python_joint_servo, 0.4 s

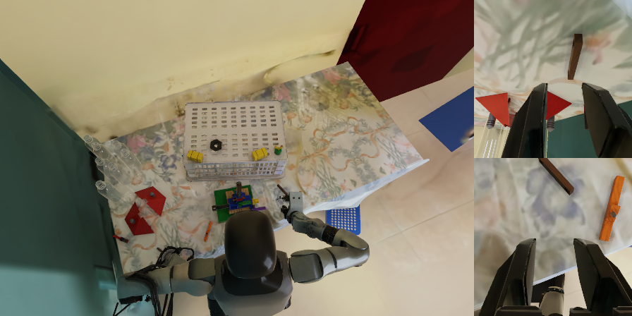R joints -28 -69 52 -24 97 8 -40, 243 -180 68, 57 6 -82, -7 -99 -12, 29. L joints 17 91 -52 -40 66 49 -41, 100 304 55, 32 36 -87, -79 61 -4, 27. Camera -43 47 1163, 43 -3 -90, -6 -100 0
right.servo_j([-0.482, -1.208, 0.908, -0.417, 1.689, 0.144, -0.693])
right.gripper.move(0.029)
left.servo_j([0.295, 1.594, -0.910, -0.692, 1.147, 0.862, -0.712])
left.gripper.move(0.027)

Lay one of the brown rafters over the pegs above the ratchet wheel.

right.servo_j([-0.470, -1.213, 0.905, -0.381, 1.739, 0.136, -0.758])
left.servo_j([0.310, 1.582, -0.928, -0.676, 1.182, 0.884, -0.747])
